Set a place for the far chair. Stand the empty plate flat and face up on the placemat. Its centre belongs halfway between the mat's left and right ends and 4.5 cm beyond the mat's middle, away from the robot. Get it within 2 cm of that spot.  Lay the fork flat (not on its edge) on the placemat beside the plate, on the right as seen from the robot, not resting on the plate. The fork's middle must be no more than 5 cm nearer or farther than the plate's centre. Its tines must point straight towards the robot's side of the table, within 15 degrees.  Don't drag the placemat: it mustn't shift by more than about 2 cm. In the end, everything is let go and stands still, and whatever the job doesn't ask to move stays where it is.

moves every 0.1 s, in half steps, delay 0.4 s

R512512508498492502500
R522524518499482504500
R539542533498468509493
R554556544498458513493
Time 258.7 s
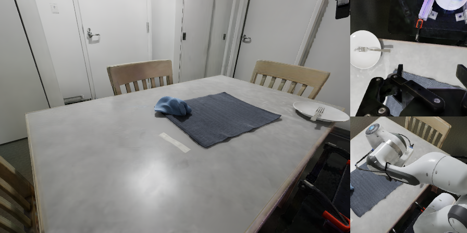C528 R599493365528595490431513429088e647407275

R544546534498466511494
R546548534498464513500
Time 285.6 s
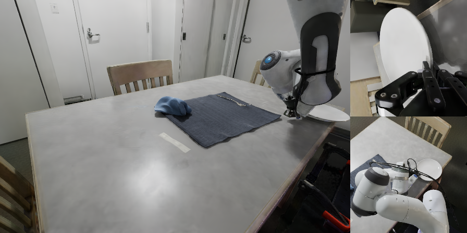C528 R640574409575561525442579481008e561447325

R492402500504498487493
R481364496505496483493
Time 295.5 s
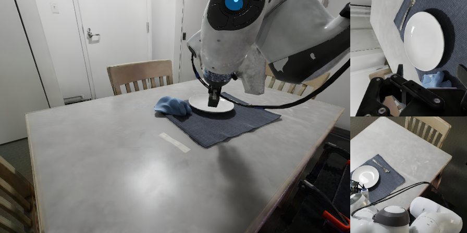C528 R534544386517557580488582444088e576429267

hold
hold
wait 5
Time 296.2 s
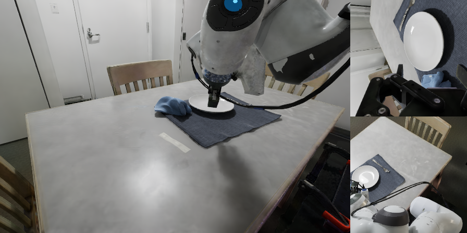C528 R534544386517557580488582444088e576429268

done
